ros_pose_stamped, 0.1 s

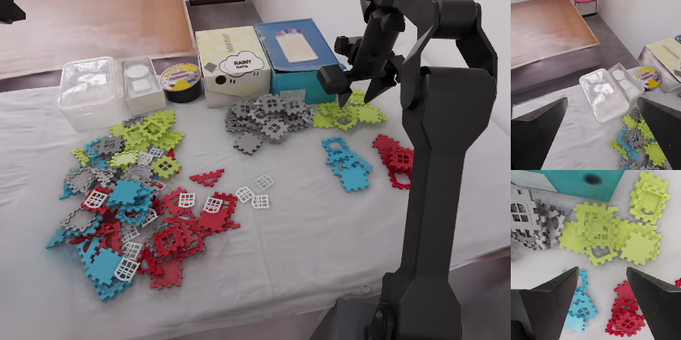R 474 -297 82, 9 4 -100, 39 -92 0, 57. L 353 345 278, 76 2 -65, 1 -100 -1, 86. Camera -97 -156 501, 63 9 -77, 15 -99 1
right_pose: {position: {x: 0.4742, y: -0.2969, z: 0.0816}, orientation: {x: -0.979, y: -0.199, z: -0.049, w: 0.008}}
right_gripper: {position: 0.0568}
left_pose: {position: {x: 0.3529, y: 0.3454, z: 0.2779}, orientation: {x: -0.909, y: -0.003, z: -0.418, w: 0.009}}
left_gripper: {position: 0.0860}

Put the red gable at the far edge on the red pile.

right_pose: {position: {x: 0.4322, y: -0.2391, z: 0.0802}, orientation: {x: -0.928, y: -0.370, z: -0.037, w: 0.010}}
right_gripper: {position: 0.0586}
left_pose: {position: {x: 0.3532, y: 0.3452, z: 0.2782}, orientation: {x: -0.909, y: -0.003, z: -0.418, w: 0.009}}
